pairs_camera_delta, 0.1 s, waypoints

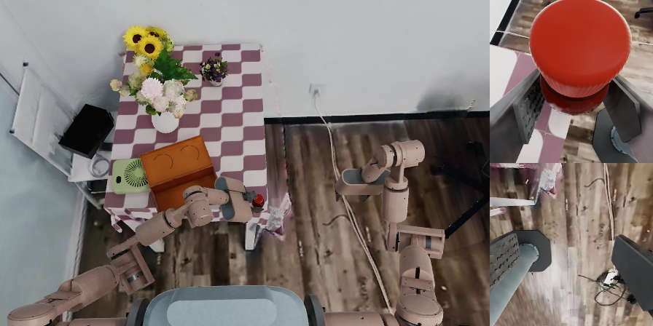R 363 117 1232, -1 41 91, 100 0 1, 82. L 44 145 1293, 60 18 78, 28 87 -41, 45. Camera 1285, 1 -43 -90

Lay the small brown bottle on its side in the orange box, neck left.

L: position x=-13 y=-25 z=-46 rotation rx=-16.4 ry=-5.5 rz=-21.3 grip=-6
